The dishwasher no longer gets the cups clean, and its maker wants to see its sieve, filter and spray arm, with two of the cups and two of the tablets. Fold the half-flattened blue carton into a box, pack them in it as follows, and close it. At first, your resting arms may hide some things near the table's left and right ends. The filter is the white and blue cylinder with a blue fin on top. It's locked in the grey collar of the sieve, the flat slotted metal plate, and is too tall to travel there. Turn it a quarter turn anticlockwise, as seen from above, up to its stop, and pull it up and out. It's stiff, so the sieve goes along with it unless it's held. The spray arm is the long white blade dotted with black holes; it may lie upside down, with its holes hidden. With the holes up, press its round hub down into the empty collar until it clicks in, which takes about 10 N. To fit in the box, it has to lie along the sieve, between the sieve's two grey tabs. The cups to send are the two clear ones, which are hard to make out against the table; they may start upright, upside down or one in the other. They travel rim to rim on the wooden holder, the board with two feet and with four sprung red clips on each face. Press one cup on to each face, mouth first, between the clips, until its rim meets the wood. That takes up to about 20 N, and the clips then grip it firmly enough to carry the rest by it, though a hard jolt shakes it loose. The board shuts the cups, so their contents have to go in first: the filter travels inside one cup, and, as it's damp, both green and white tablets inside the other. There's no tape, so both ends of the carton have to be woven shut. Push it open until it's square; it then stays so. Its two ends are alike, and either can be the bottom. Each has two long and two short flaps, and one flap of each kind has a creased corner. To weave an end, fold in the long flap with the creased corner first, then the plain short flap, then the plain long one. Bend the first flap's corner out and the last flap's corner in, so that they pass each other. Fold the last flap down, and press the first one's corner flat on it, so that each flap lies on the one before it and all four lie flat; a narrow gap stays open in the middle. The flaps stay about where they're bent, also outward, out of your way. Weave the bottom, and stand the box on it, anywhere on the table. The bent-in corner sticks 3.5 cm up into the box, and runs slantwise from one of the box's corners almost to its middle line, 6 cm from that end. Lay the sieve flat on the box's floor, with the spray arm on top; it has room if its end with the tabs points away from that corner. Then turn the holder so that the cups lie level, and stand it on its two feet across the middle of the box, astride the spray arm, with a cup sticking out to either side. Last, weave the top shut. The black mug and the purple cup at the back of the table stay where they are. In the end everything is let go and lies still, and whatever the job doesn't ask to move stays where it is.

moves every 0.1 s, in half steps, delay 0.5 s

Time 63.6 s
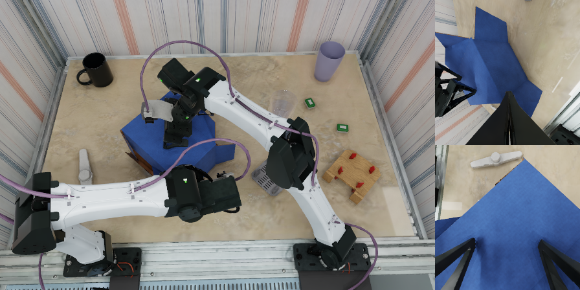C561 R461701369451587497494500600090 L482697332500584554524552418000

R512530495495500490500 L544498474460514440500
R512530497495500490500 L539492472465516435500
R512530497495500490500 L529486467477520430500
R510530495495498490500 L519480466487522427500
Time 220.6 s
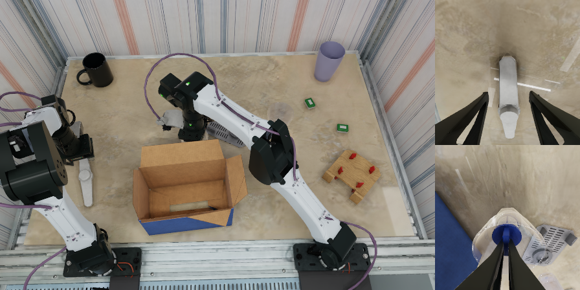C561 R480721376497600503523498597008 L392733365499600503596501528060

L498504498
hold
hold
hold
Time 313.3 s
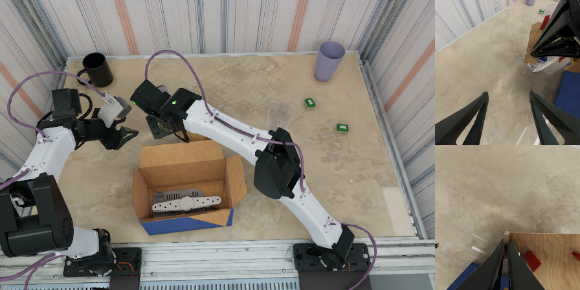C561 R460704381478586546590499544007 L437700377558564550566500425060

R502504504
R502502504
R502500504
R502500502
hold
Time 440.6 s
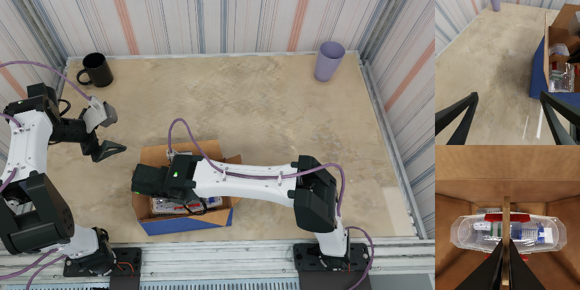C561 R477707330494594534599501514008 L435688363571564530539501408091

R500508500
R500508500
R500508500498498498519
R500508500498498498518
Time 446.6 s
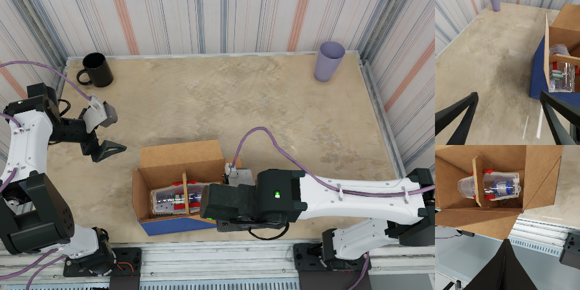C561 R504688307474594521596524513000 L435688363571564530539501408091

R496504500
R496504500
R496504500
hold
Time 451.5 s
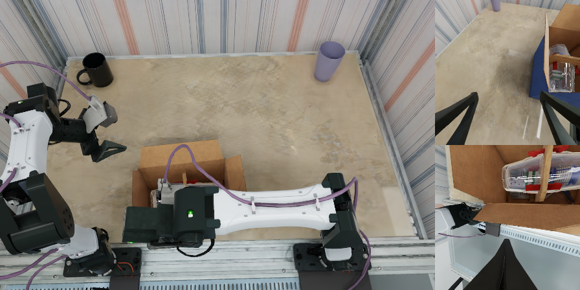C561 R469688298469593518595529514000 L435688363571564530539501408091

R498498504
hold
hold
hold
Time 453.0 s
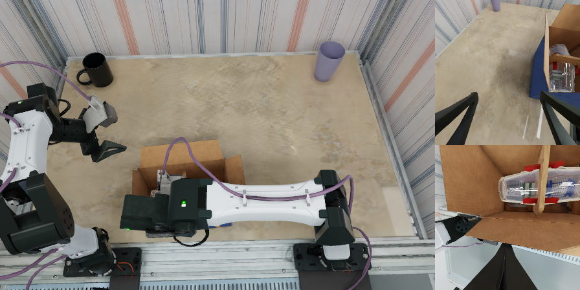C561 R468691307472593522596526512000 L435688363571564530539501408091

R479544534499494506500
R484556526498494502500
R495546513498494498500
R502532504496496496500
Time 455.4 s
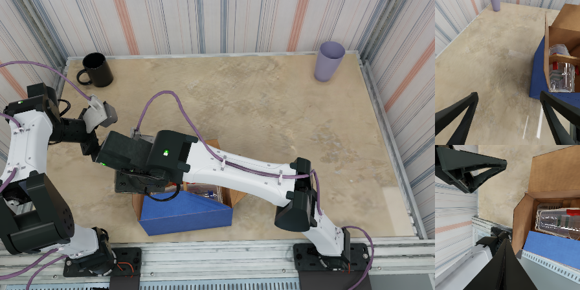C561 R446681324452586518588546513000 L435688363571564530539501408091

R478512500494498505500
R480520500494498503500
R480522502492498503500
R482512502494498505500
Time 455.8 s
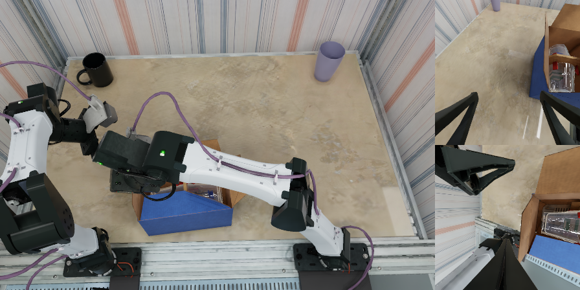C561 R443682325450585518587548513000 L435688363571564530539501408091

R484508500494498505500
R486506499494498505500
R488508497494498505500
R488506497494496505500
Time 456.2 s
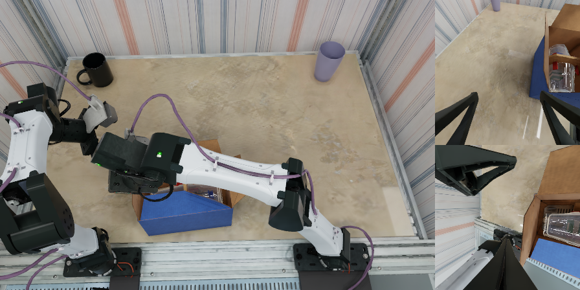C561 R442684325451585518587548513000 L435688363571564530539501408091

R488506497494496505500
R492506497494498503500
R494508499
R498508498
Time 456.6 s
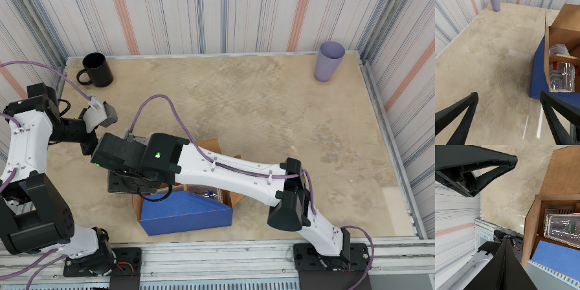C561 R441684326450585518587548513000 L435688363571564530539501408091

R500506498
hold
hold
hold
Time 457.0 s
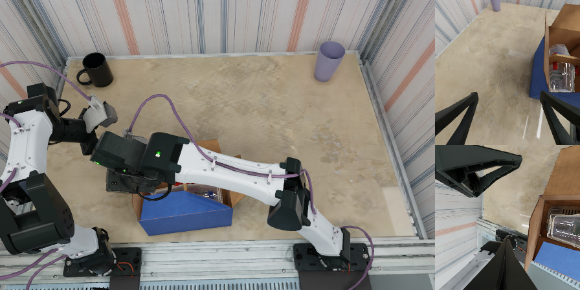C561 R440684326448584516586550512000 L435688363571564530539501408091

hold
hold
hold
hold
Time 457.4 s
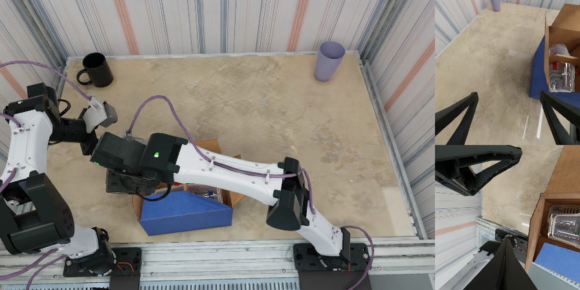C561 R440686325449585515586550512000 L435688363571564530539501408091

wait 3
R500500502500500504500
R500504502501500508500
R514504503501500508500
R524482502503500512500
R536458502504500516500
R545450504504498518500
R545460506504498516500
R541474508503498514500
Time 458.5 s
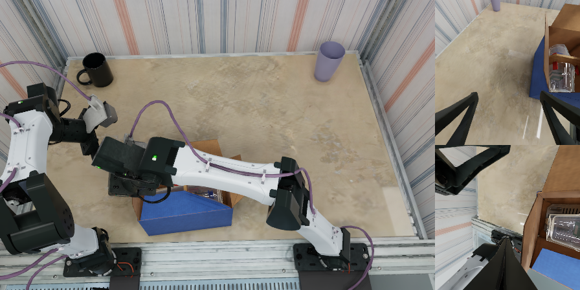C561 R441694326452587514588546512000 L435688363571564530539501408091

R535488507505496514500
R530500503505496512500
R528508501505496508500
R524516502505496506500
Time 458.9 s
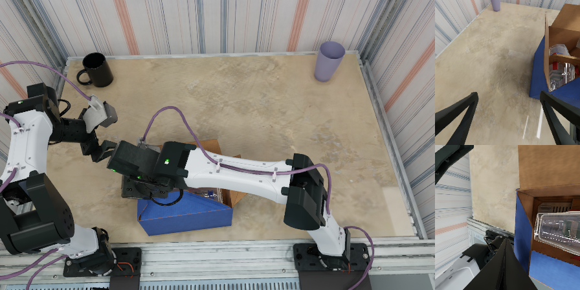C561 R449695326451586515587548510000 L435688363571564530539501408091

R528518499502496498500
R534518499501496490500
R536494496499496486500
R542478494498496482500
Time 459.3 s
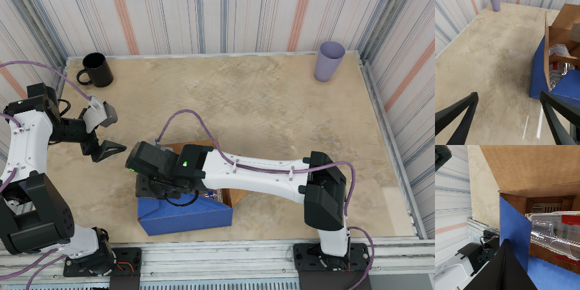C561 R453697327446583515584553510000 L435688363571564530539501408091

R540464498494500484500
R534452503493502489500
R528448515485508495500
R522450524478512498500
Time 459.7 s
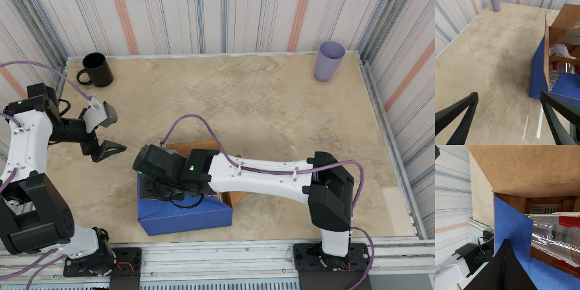C561 R454700327445582515583554511000 L435688363571564530539501408091

R526454536468522499500
R530462541459526496500
R530472543453530495500
R532480541451532491500
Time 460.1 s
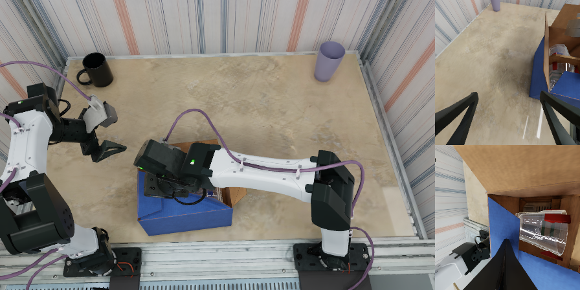C561 R458697329451586514587549507000 L435688363571564530539501408091

R532480537451532491500
R534476535451532493500
R533476533451532493500
R535476531451532493500
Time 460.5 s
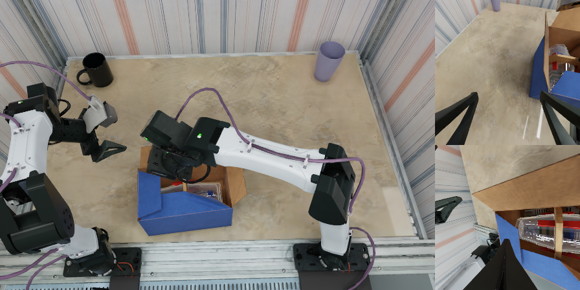C561 R461689339450586509585551488000 L435688363571564530539501408091

R529482527455528492500
R526488520459524494500
R515500513470518497500
R507506507478512500500
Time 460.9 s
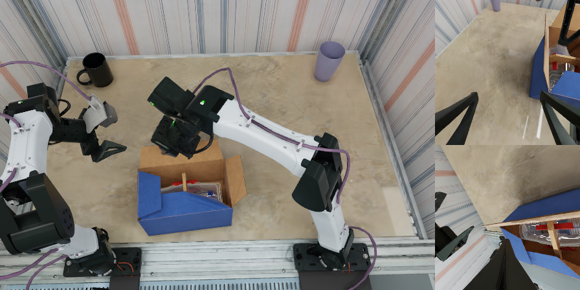C561 R464685351450587501580546462000 L435688363571564530539501408091

R498514502486506501500
R492518503492504503500
R492526499
R494530497
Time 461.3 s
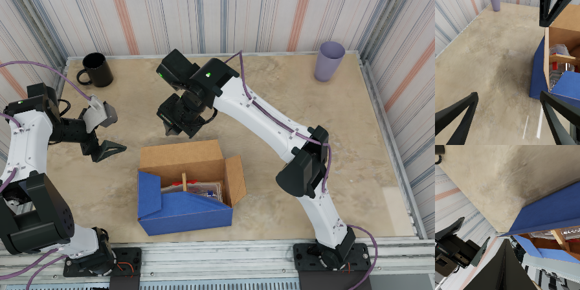C561 R466682360449586496572540444000 L435688363571564530539501408091

R496512496
R496490496501500508500
R499482492501500508500
R503482490501498506500
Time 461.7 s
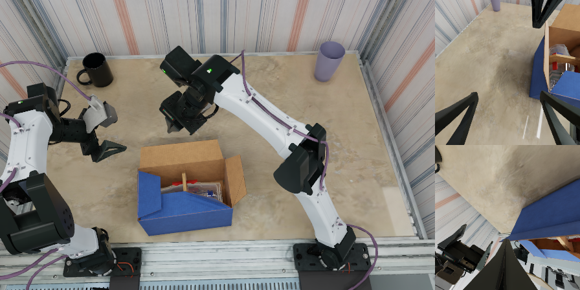C561 R466687361450586494570537439000 L435688363571564530539501408091

R507478487501498506500
R507472487501498506500
R507470485501498506500
R505464487503498508500
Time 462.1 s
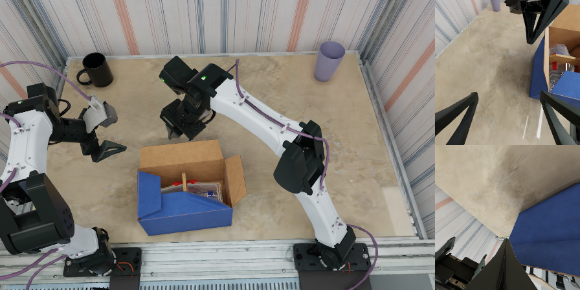C561 R466694362452587493571534438000 L435688363571564530539501408091

R505462487503498508500
R505458487503498508500
R505458489503498508500
R505458489501498508500
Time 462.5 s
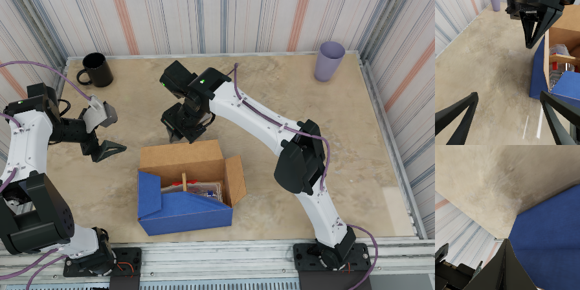C561 R466697361453588492571532438000 L435688363571564530539501408091

R505464489501498506500
R503478492
R503494494
R504502496
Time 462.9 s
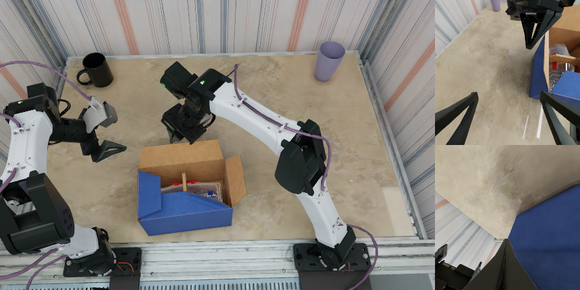C561 R467696361453588492571533438000 L435688363571564530539501408091

R502502498
hold
hold
hold
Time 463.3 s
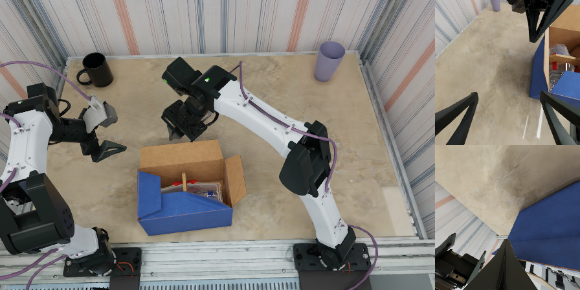C561 R467692360449586493570536439000 L435688363571564530539501408091

R498504502
R498506502
R498506500
R498506502
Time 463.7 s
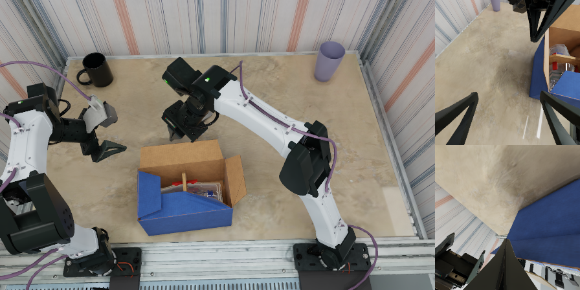C561 R467691360450586492570536439000 L435688363571564530539501408091

R498508502
R498508500
R500510500
R500508500
R496514496500500500500
R491518493502500502500
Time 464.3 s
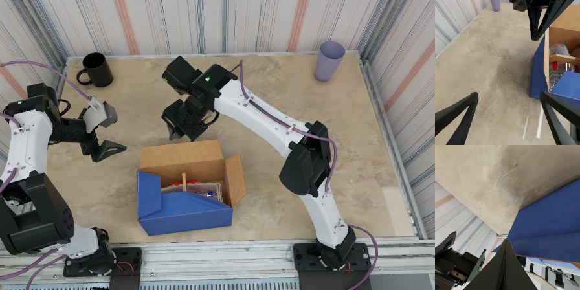C561 R467690360449586493570536439000 L435688363571564530539501408091

R494518482
R495508474
R498480464504500504500
R505460449
R504454441506500503500
R506458439506500503500
R504470439509502505500
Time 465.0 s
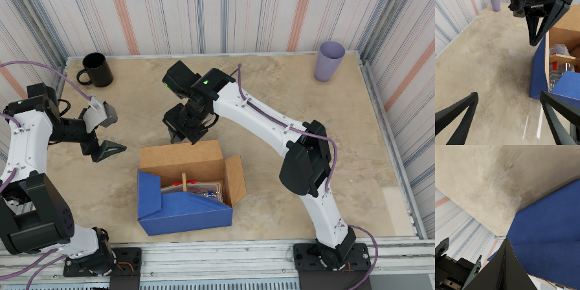C561 R467696360451587491571533438000 L435688363571564530539501408091

R502482440509504507500
R500494442509504507500
R497500448509504507500
R496508458507504507500
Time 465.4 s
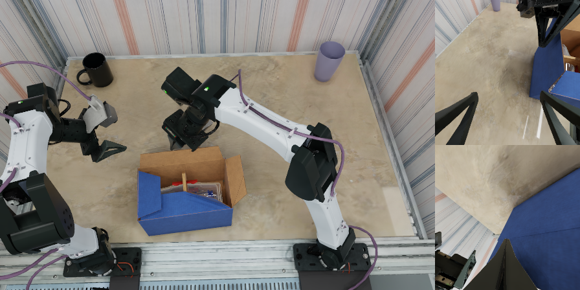C561 R468693352451587490572534439000 L435688363571564530539501408091

R496516458505502508500
R496524464505502508500
R497528468505502506500
R501520474502502502500
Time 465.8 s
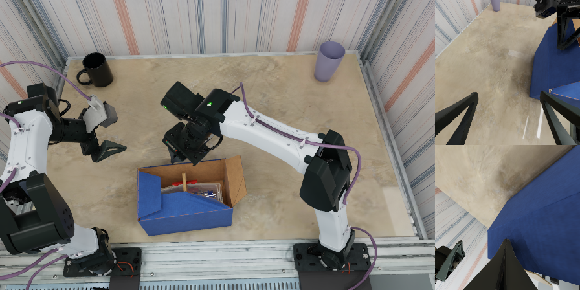C561 R469694343451587491571535439000 L435688363571564530539501408091

R510514475500500496500
R524502476497500492500
R538492474497498490500
R559482470501490488500
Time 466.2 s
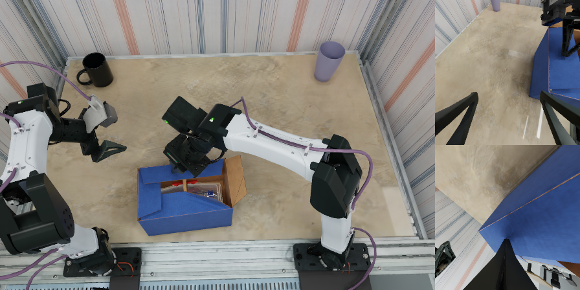C561 R469698338449586492570537439000 L435688363571564530539501408091

R579472466505482485500
R595464465511474485500
R601460462513468485500
R601466468513468485500
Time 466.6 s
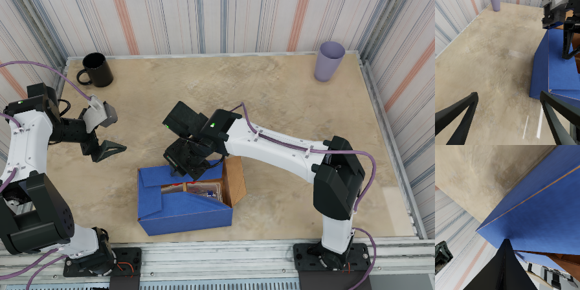C561 R469698338448585492570537439000 L435688363571564530539501408091

R604470472514466483500
R606472471516464482500
R598476474517466484500
R602476476519464486500
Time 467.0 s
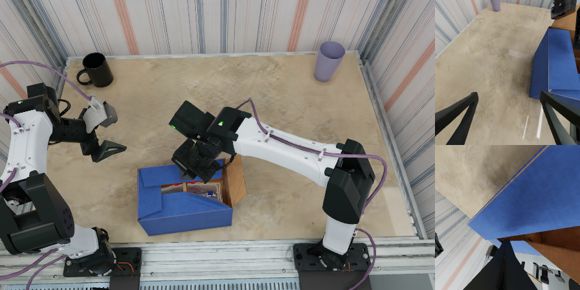C561 R478693333454588489578534447000 L435688363571564530539501408091

R606480477521460486500
R589490481519468486500
R593494481521466486500
R599500480523462486500
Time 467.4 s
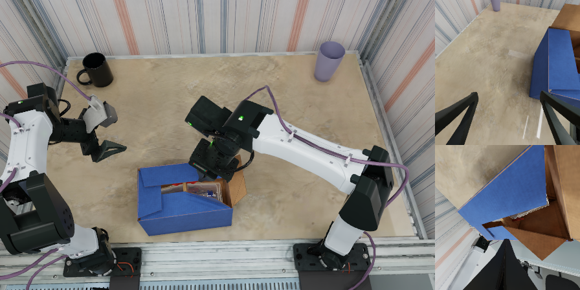C561 R490687329460591487586533462000 L435688363571564530539501408091

R587504485519468486500
R591500483521466486500
R591502481521464486500
R583506484517470486500
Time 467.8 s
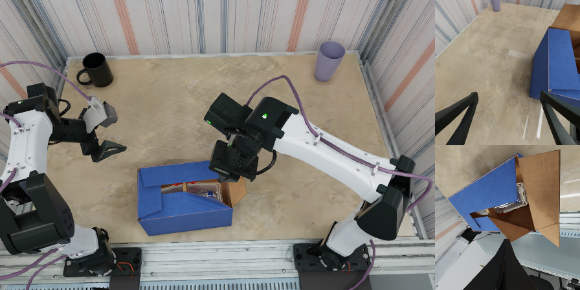C561 R501683326464593488592533479000 L435688363571564530539501408091

R567506489517474490500
R552510493515478492500
R538522496514482495500
R526528499514486497500
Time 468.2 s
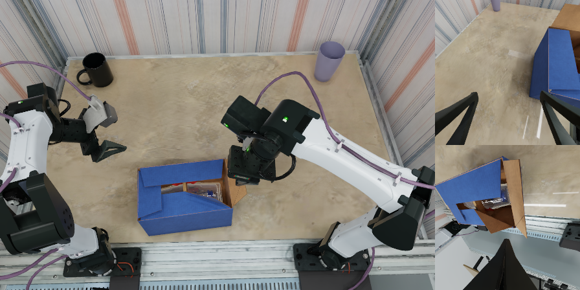C561 R512683324469595490595531497000 L435688363571564530539501408091

R514534503512490499500
R503534508512494501500
R495530511512496503500
R495524511512496503500
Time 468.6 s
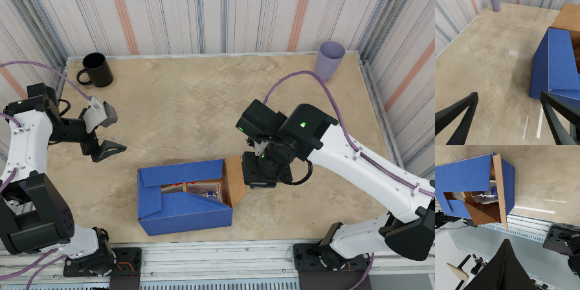C561 R518683322472596492595529509000 L435688363571564530539501408091

R499520508512498503500
R500518504510498501500
R502520502510498499500
R502520500510498499500
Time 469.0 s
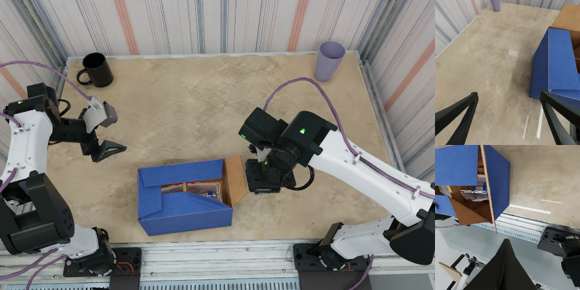C561 R520688321474596491596527511000 L435688363571564530539501408091

R504518502508498499500
R504510504508500501500
R505504506510500501500
R505504506508500501500
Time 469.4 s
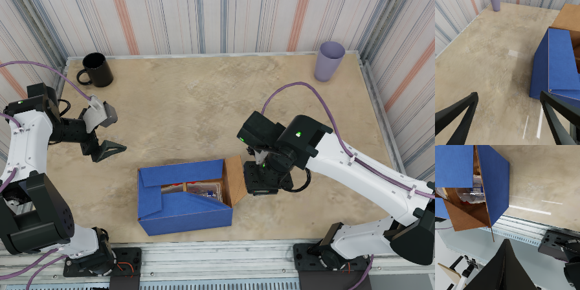C561 R519691321474596491596527512000 L435688363571564530539501408091

R504504504508500501500
R504504504508500501500
R504502504508500501500
R502502504506500499500
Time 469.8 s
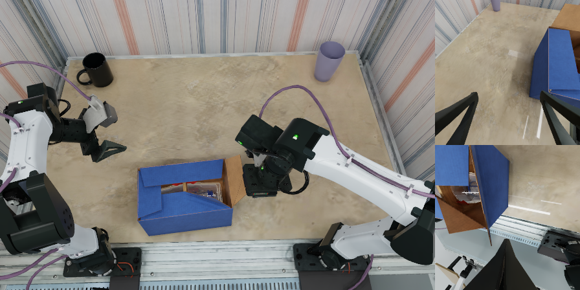C561 R519693321475596491596526513000 L435688363571564530539501408091

hold
hold
hold
hold
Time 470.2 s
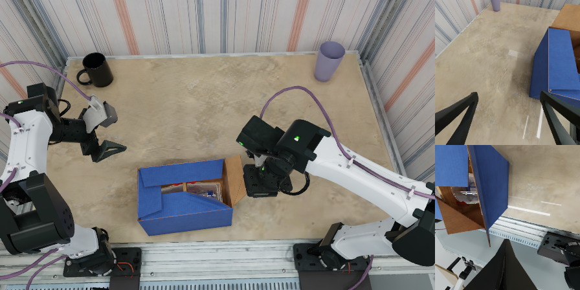C561 R520693321474596493595526513000 L435688363571564530539501408091

hold
R488498503
R477496506
R468490505
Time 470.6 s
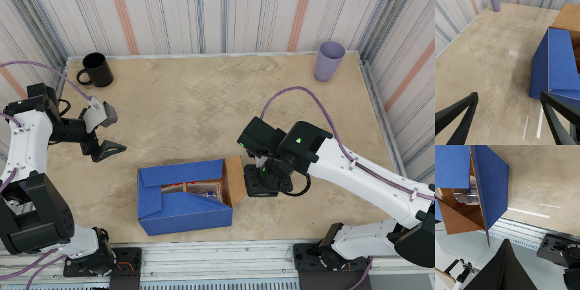C561 R520693322474597495595526514000 L435688363571564530539501408091

R462482506
R457474510
R455474512
R452482519
R452490521500504502500
R454498527
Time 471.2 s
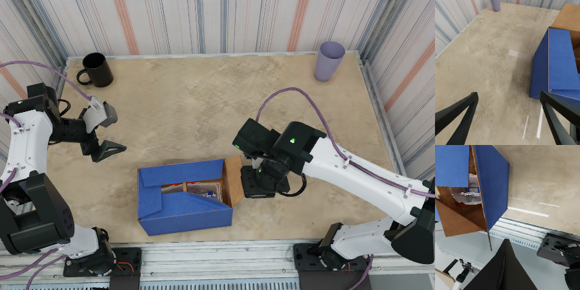C561 R517694321476597494596525515000 L435688363571564530539501408091

R457504530503502506500
R466500525503502506500
R478496518502502504500
R495478511500500500500
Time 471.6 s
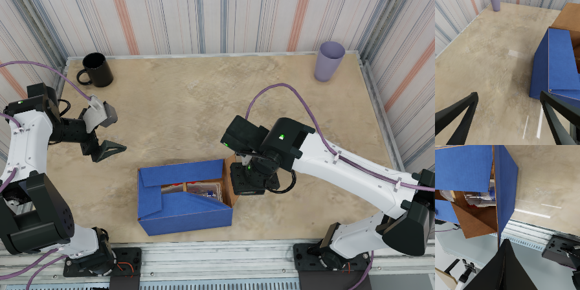C561 R511692323476597494596525515000 L435688363571564530539501408091

R507464505498500498500
R513450507
R520446502494500497500
R525450506490498499500
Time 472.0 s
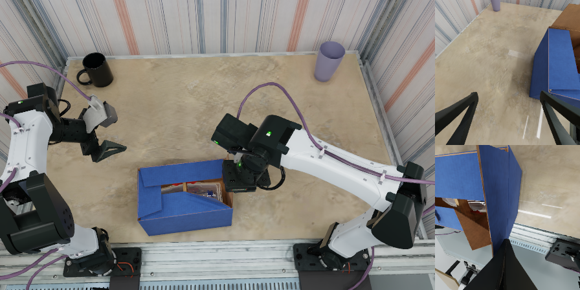C561 R508693325476597494596525514000 L435688363571564530539501408091

R523456508484496504500
R524466516477492510500
R520472520470488517500
R519486528466484523500
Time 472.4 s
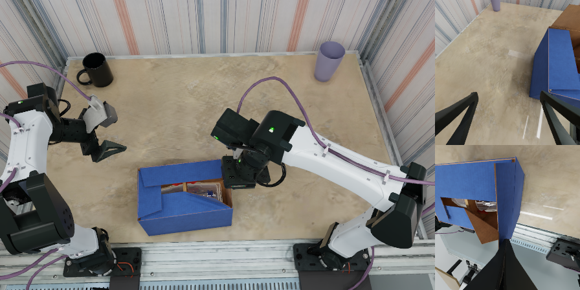C561 R508686326473596496595527514000 L435688363571564530539501408091

R517494532467480529500
R517512534469480531500
R513524533473480531500
R508524519478480526500
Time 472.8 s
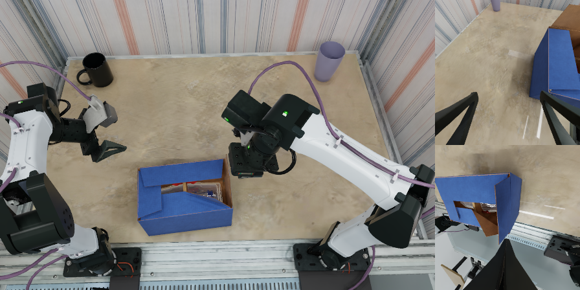C561 R512681331469595492594531511000 L435688363571564530539501408091

R503530508482482520500
R501528506485484516500
R498520504489490513500
R490522505491492511500
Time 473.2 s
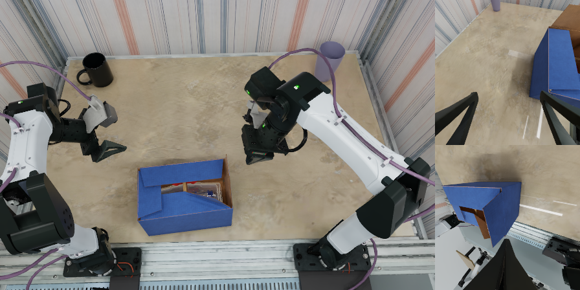C561 R517683340460589481590543509000 L435688363571564530539501408091

R484522502493494511500
R482522502495496511500
R482522498493498509500
R483518494491498507500
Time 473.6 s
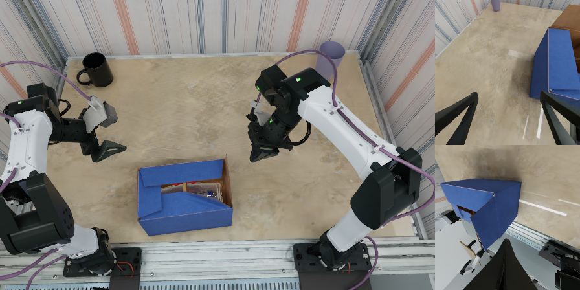C561 R519688342457587474587547513000 L435688363571564530539501408091

R483514490491498507500
R483514486488498505500
R484512485488500505500
R487506489488500505500
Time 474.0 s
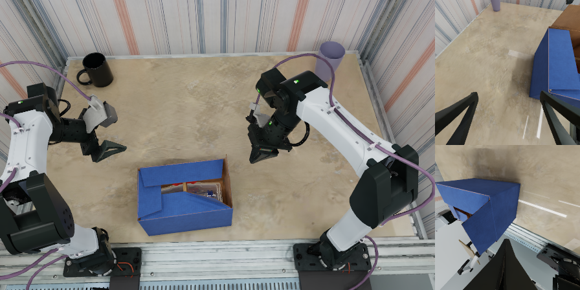C561 R518692343457586474587548514000 L435688363571564530539501408091

R489504491491500507500
R489500491491500507500
R489500491491500507500
R489498491491500507500
